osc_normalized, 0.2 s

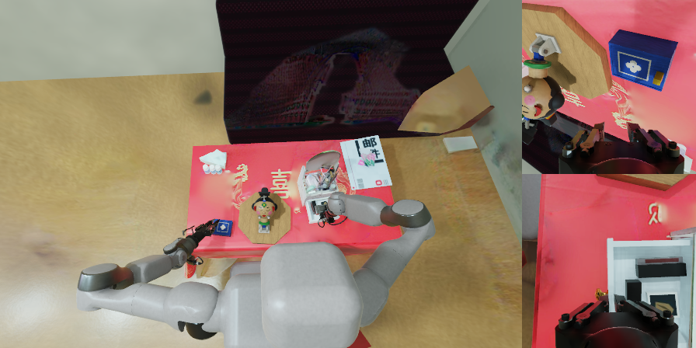R 398 -304 60, 1 -1 -100, 99 12 1, 7. L 388 274 151, 68 -48 -56, 21 85 -48, 31. Camera 37 33 1491, 41 0 -91, -3 -100 -2

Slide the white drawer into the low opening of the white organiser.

[0.036, 0.009, 0.000, 0.000, 0.000, 0.000, 1.00, 0.000, 0.000, 0.000, 0.000, 0.000, 0.000, 0.30]
